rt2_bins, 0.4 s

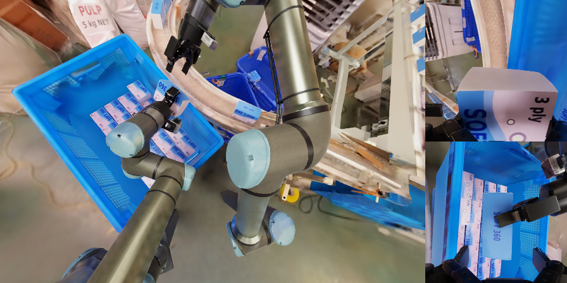R 677 -40 1029, -32 55 -77, -39 67 63, 87. L 614 -1 948, 66 -45 -60, -32 56 -76, 85. Camera 287 4 1467, 21 -21 -96, -30 -94 14

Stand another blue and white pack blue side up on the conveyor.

0 128 128 128 128 128 128 0 128 127 129 128 128 128 122
